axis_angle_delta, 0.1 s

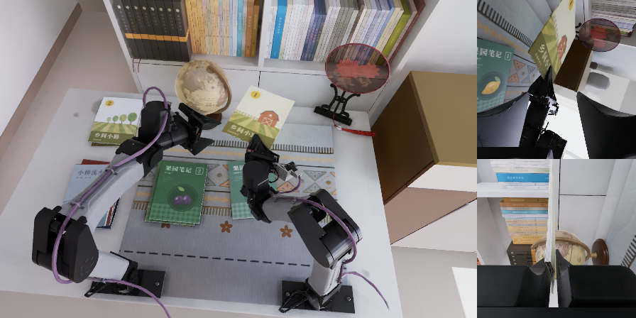R 429 -74 192, 97 -25 -3, -4 -2 -100, 4. L 393 63 264, 69 -57 -43, 32 -29 90, 66. Camera -100 -35 966, 50 2 -87, 7 -100 2

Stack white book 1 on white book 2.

right position: 0.4 1.6 -0.5; rotation: -0.74 0.07 0.67 2.1; gripper: 0.0
left position: -0.5 0.5 0.0; rotation: -0.92 0.39 -0.01 1.8; gripper: 6.6
